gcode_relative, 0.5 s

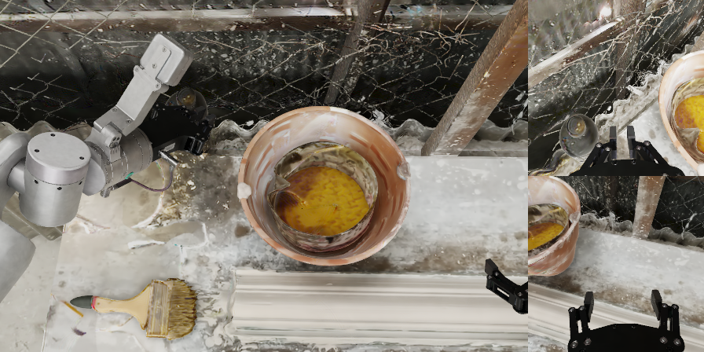R 462 -326 199, 79 20 -58, 26 -97 1, 71. L 669 84 203, 63 -50 -60, -62 -78 0, 12. Camera 298 -3 856, 40 0 -92, 0 -100 0

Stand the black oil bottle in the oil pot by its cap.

T2 G91 G1 X21.6 Y28.4 Z-3.6 A-1.7 B-3.0 C4.4 S11.7
